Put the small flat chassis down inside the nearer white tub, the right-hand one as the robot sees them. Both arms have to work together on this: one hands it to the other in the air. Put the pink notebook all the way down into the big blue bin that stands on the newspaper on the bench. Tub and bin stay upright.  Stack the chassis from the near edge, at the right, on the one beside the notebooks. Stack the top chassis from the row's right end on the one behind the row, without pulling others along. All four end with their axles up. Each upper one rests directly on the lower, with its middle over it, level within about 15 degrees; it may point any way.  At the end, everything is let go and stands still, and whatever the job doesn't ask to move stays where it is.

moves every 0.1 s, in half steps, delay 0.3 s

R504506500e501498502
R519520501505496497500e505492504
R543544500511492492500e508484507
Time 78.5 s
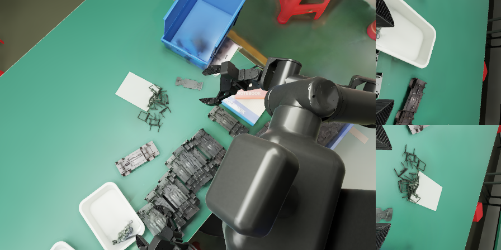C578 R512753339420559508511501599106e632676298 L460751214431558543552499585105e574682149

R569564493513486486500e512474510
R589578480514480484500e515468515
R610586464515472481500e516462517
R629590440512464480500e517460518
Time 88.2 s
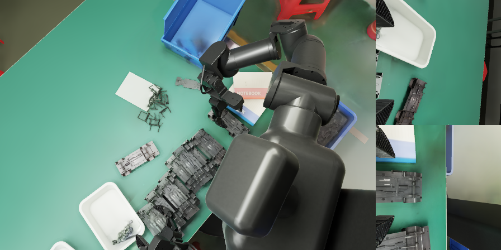C578 R552777311546579460432502426088e585686347 L460751214431558543552499585105e574682149

R460506451481504503500e474534480
R424508412469506505500e444560462
R399504391463504506500e420568452
R401496399465502507500e415556455
R428494432479500507500e437534468
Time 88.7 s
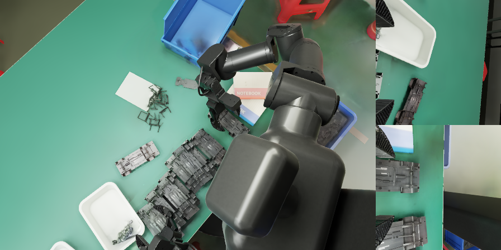C578 R542777298543573447431489429088e579691343 L460751214431558543552499585105e574682149

R466498475492498502500e470514486
R492500498
hold
hold
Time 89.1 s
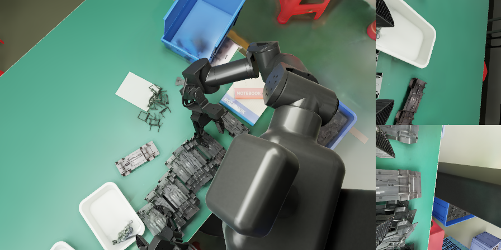C578 R531776286541566437431477431088e569698338 L460751214431558543552499585105e574682149

hold
R503518496501500502500
R509536491502498504500
R509546484500498504500
R511552483500496504500
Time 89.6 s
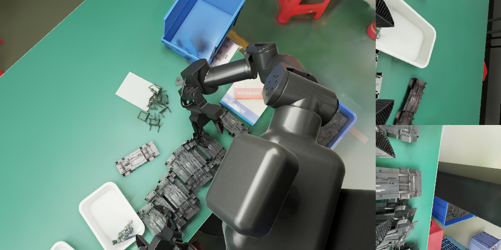C578 R531779286541567438432477430088e568700336 L460751214431558543552499585105e574682149

R504550486e473514478
R494546489e465512480
R490542494
R491540491
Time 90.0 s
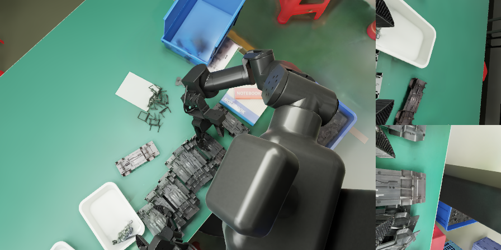C578 R533787283541568439434476429088e564702332 L460751214431558543552499585105e574682149

R493522495500502500460
R495506498500502500460
R496500500501502502464
R498500501500500500477
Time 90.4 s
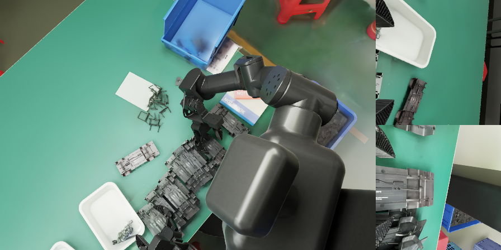C578 R532795282541568440434476428075e558704328 L460751214431558543552499585105e574682149

R498500501500500500477
R498500501500500500477
hold
hold
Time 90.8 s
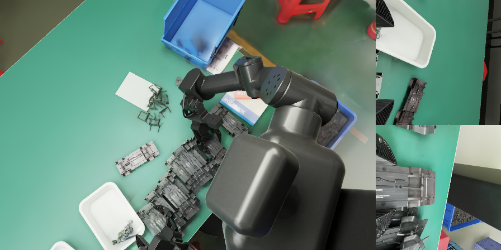C578 R532795282541568440434476429069e558704328 L460751214431558543552499585105e574682149

R502480504
R506460506
R512444510
R513436507
R509416504
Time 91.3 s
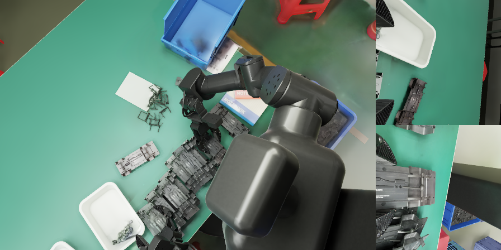C578 R532789283541568439434476429069e563702332 L460751214431558543552499585105e574682149

R507398501
R485416501500512500490e539452552
R466444500500526500490e527462538
R454476502501532497490
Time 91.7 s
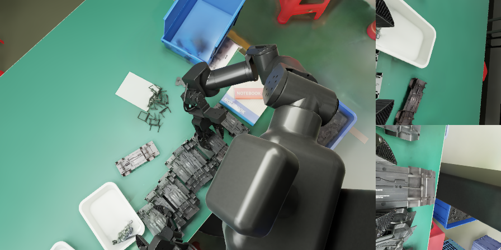C578 R532773284539568438432477431069e572697339 L460751214431558543552499585105e574682149

R447492499500536496490
R443502499500540496490
R444502501498540496490
R445500500498538496490
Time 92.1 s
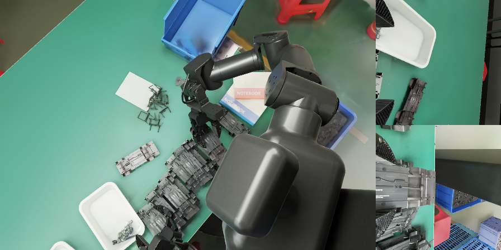C578 R523768284527568432419479446069e576692344 L460751214431558543552499585105e574682149

R444500501500538496490
R443500499500540496490
R443500499500540496490
R445500495498538496490
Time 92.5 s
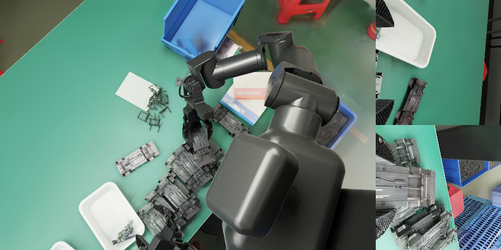C578 R511769285509567427406481472069e579692343 L460751214431558543552499585105e574682149

R443498494498538496490
R443498494498538496490
R443498494498538496490
R443498494498538496490
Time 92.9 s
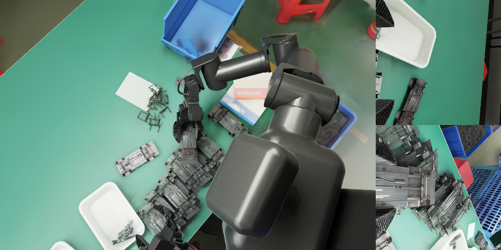C578 R499770286489568427401485500069e583693341 L460751214431558543552499585105e574682149

R443498494498540496490
R441496495498540496490
R443498494498538496490
R440496493498538496490
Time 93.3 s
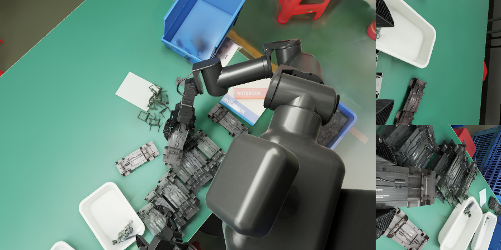C578 R487771286471569433405488529069e585696337 L460751214431558543552499585105e574682149

R444496493498536496490
R464494492497522499490
R469496494498518501490
R468498499500522500490
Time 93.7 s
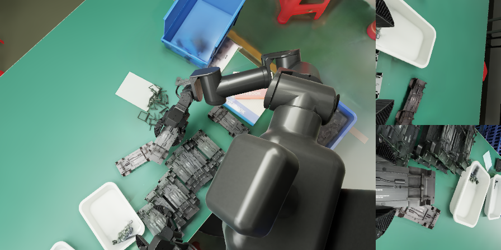C578 R475772287456570444416491554069e585701331 L460751214431558543552499585105e574682149

R468496495497520499490
R474494493497516499490
R478496496500512500490
R479494495500510500490
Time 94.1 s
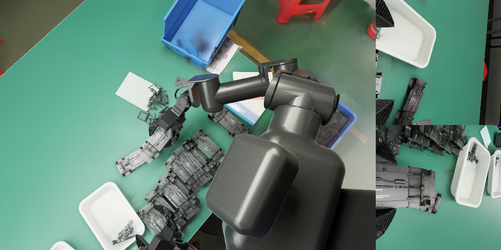C578 R469772286449570451426493566069e584704325 L460751214431558543552499585105e574682149

R480494497500510500490
R481494494498508501490
R481494494498508501490
R485496497500508500490
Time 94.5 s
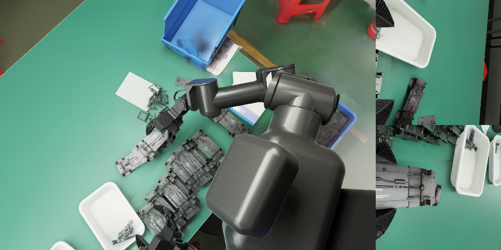C578 R466772287446571455431493572069e583706322 L460751214431558543552499585105e574682149

R491496496
R494494494
R495494496
R495494496
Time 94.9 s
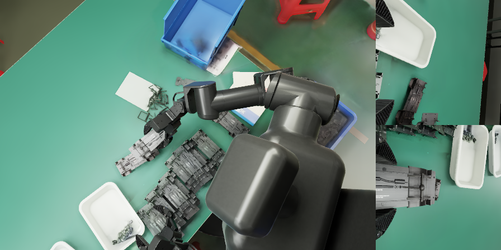C578 R464772287444571458434493575069e582707319 L460751214431558543552499585105e574682149

R497494495
R498496496
hold
hold
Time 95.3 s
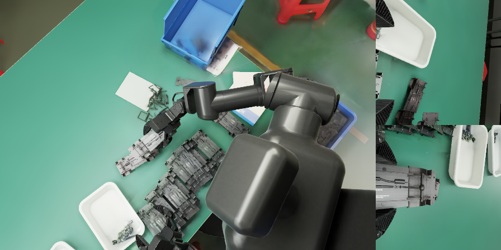C578 R463772286444571457434493575069e581708319 L460751214431558543552499585105e574682149

hold
R485506490
R471512479
R462522471
R457528471500500500490
R455530467
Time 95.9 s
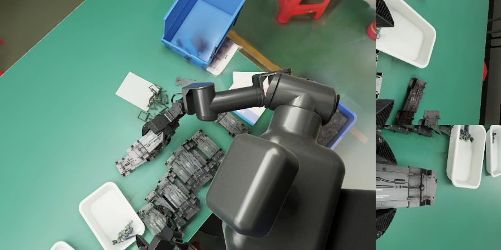C578 R459773283443570457434493575069e577709317 L460751214431558543552499585105e574682149

R454530468
R453528466500500500490
R453526466
R462538471
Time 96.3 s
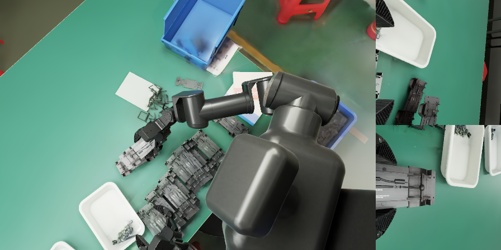C578 R451777277443570457434492575069e569711313 L460751214431558543552499585105e574682149

R468548478500500500490
R486558491e469496505
R499560498e477494512
R506550508
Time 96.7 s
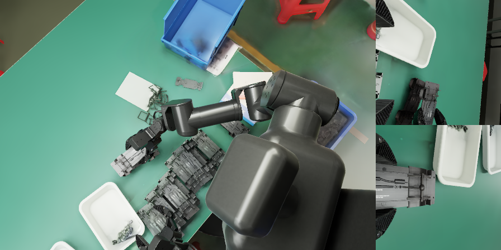C578 R442784270442569457435492575069e560712309 L460751214431558543552499585105e574682149

R506540506
R504524503
R503516501
R504510503500500500520e493494517
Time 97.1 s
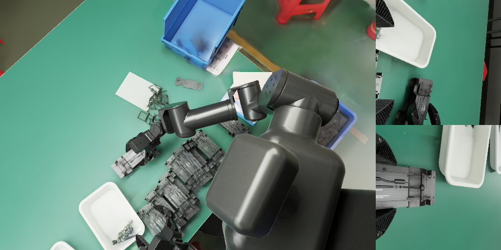C578 R442791271442569457434492575069e556712309 L460751214431558543552499585105e574682149

R504506503500500500520e493494522
R505508509504500498518
R505508504502500499508
R504496503
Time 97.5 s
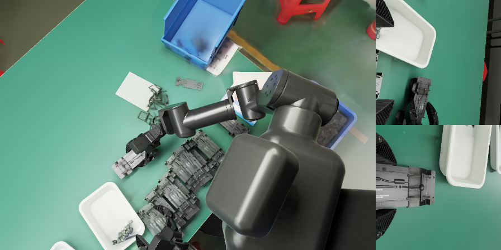C578 R442793270442569457434492575083e555711310 L460751214431558543552499585105e574682149

R505486502
R502468504
R500452500e506492528
R500430500500500500478e510490536
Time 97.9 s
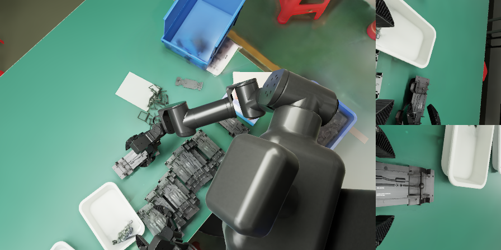C578 R442791271442570457434491575088e556711313 L460751214431558543552499585105e574682149

R498412501503498501478
R495398496499498503482
R496398500499500503493
R496418502
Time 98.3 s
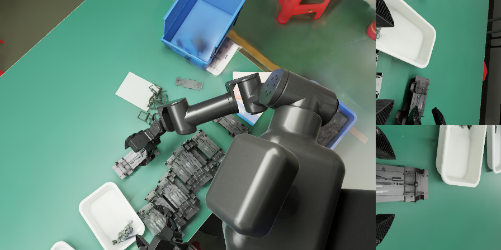C578 R443780271443570458434492575073e558710317 L460751214431558543552499585105e574682149

R497434499
R500466500
R498486501
hold
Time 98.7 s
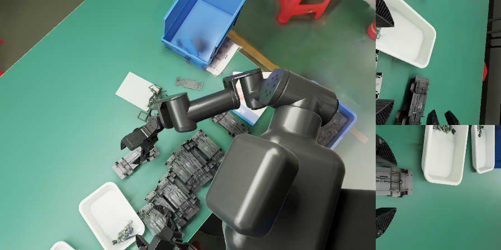C578 R442763271442570457435492575067e558709320 L460751214431558543552499585105e574682149

hold
R503508514503502496500e499498503
R502528551509506491500e495498503
R503554603516512483500e490498503
R513580652522520473500e485498501
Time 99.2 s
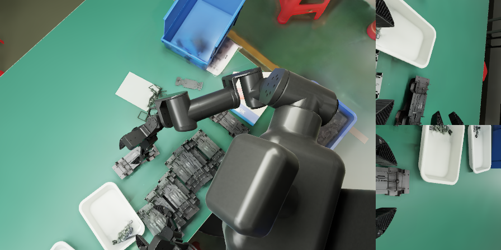C578 R442763273443571459435492575066e557708320 L460751214431558543552499585105e574682149

R532590687526528464500e482498500
R557590710525536457500e479496500
R586582717520544453500e478496501
R613572709516550449500e477496499
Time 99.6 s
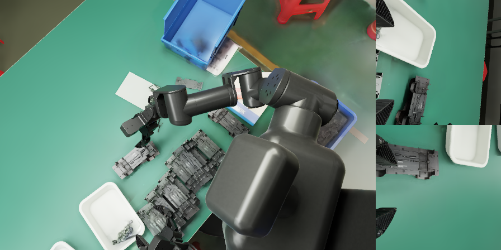C578 R447778304455587479445491583066e555708320 L460751214431558543552499585105e574682149

R635556686509554450500e475496500
R647542653504556452500e477494499
R651530619502556456500e478494501
R641518581497554461500e478494501
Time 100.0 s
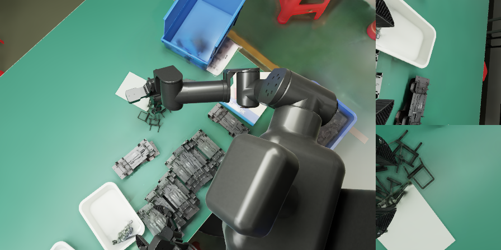C578 R471791344485599499474497597066e551707320 L460751214431558543552499585105e574682149

R623510552497550468500e479494500
R598506532498542474500e484496500
R571504514497530481500e488496499
R541502505497518490500e493498499
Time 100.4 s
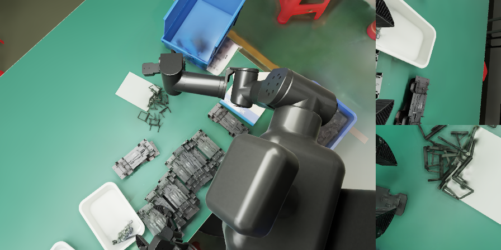C578 R496794360509600500506500600066e548706320 L460751214431558543552499585105e574682149

R517502502498508496500e497500499
R504502500
hold
hold
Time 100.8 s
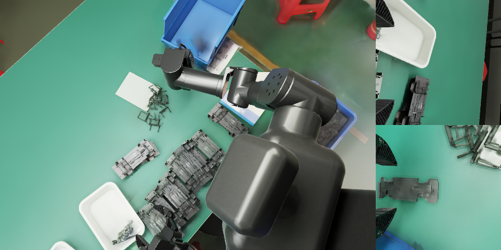C578 R505794362517599496521500598066e546706320 L460751214431558543552499585105e574682149

hold
hold
hold
hold
R501508502
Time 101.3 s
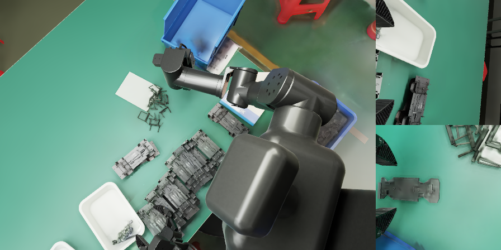C578 R505794362517598496521500598066e546706320 L460751214431558543552499585105e574682149

R501512502
R502512499
R501512502500502500500
R501514502
R501512502
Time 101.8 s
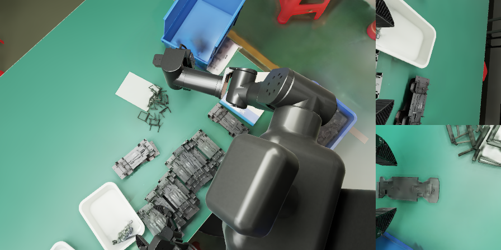C578 R505796362517598496521500598066e545706319 L460751214431558543552499585105e574682149

R500512500500504500500
R501514502e486500487
R500514500
R501514497
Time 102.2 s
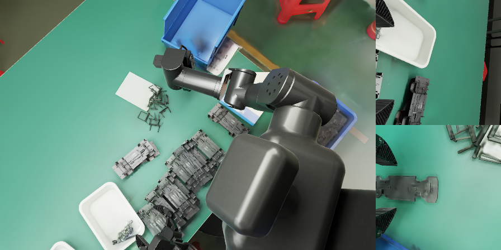C578 R506799362517598497522500598066e543706318 L460751214431558543552499585105e574682149

R501514502
R499512503500502500500
R500512500
R500512500
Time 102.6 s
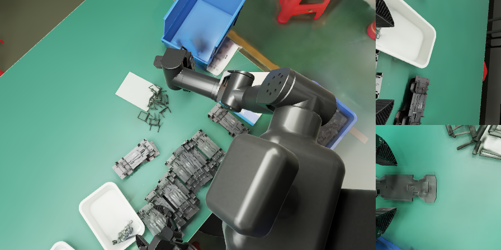C578 R506802362517598496523500597066e541706316 L460751214431558543552499585105e574682149

R500512500
R500512500500502500500
R500512500
R500508500
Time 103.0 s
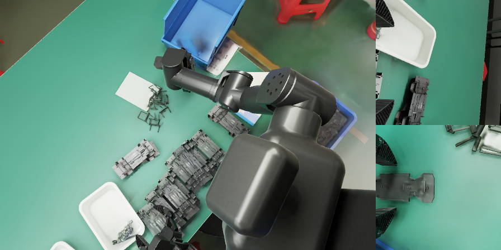C578 R506804363517598496523500597066e539705316 L460751214431558543552499585105e574682149

R500508500
R500500500
R500500500
hold
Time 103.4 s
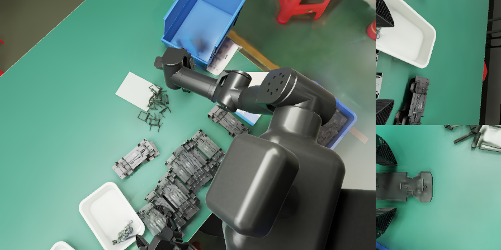C578 R505805363517598496525500597067e538705316 L460751214431558543552499585105e574682149

hold
hold
R500498500500502500491
R501494497500502500491
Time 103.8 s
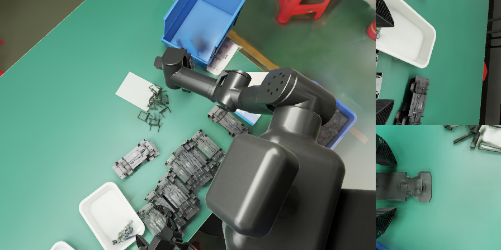C578 R505805363517598496524500597067e538704316 L460751214431558543552499585105e574682149

R501494497500502500463 Le485496476
R500496500501500502467 Le485496476
R500498504503498501475
R504500503502500499484
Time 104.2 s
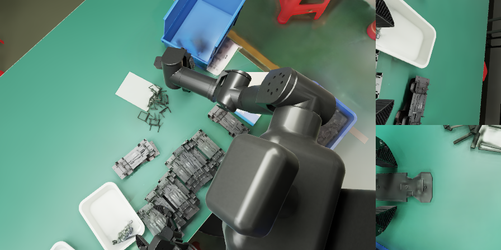C578 R505805362517598495525501597053e538705316 L460750214430557543551498586105e574682149

R504500503500500500484
R504500503500500500484
hold
hold
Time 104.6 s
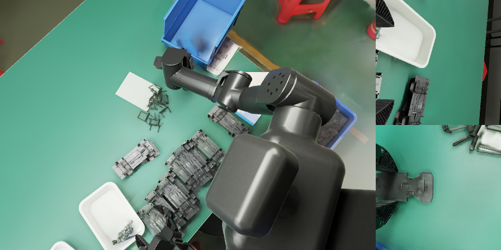C578 R505804362516599496525500597045e539705316 L460751214431558543552499585105e573682147

R501478502
R501454502
R489436497504494503490 Le481494472
R484432486503488505490 Le475494466
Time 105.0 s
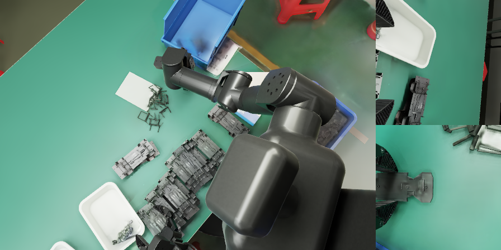C578 R506802362517598495526501597045e541706317 L460751214431558543552499585105e572681145

R485456485503490505490
R478470475504484507490
R468470456502476512490
R461470444501470515490 Le480494475
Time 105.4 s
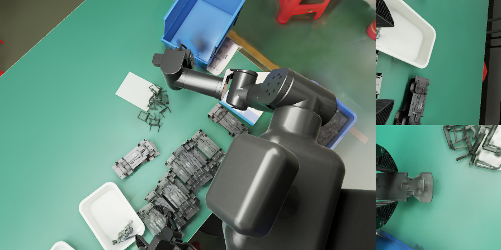C578 R504792360515599497521500598045e547707318 L460751214431558543552499585105e570681142

R462476441501470515490 Le478494471
R459478440501468515490e533516469 L499500514497512504467
R458476438502468517490e531514468 L495500530496520505467
R458478434500470516490 L489496544495530507471
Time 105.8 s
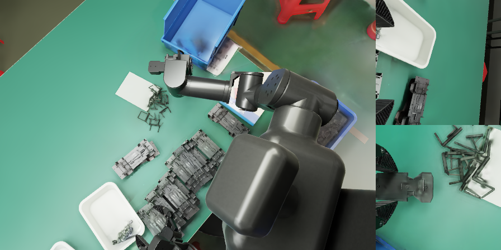C578 R497786351507600500503500600045e554709316 L460751214431558543552499585105e567681140

R458476438500470516490 L487496552496536509483
R457476437500470516490 L485496553494538510500
R459476436501470515490 L485496553494538510500
R458478434501470515490 L485496553495540512500
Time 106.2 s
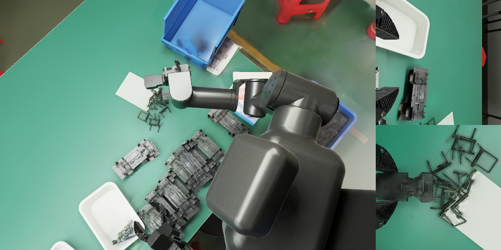C578 R489782338495600502479497598045e561712311 L459751223440556557571505571073e557683135

R458476434500468518490 L484498551493540513500
R459476436500468518490 L484496551492538511500
R460476437500470516490e515498510 L485494553494538510500
R459474436501470515490e508496516 L485494553495538512500
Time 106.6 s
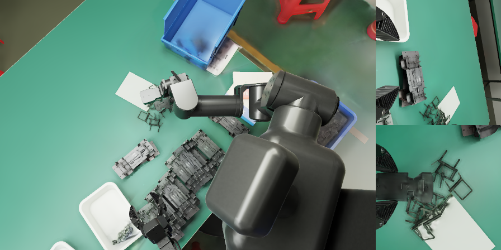C578 R481778328485599501462493592045e564712309 L458751233452555568585512551072e543687131

R458472443504470516490 L483496552495538512500
R455472438501468515490 L483496552495538512500
R461474439501470515490 L482496551493538513500
R461474439501470515490 L483496552492538511500
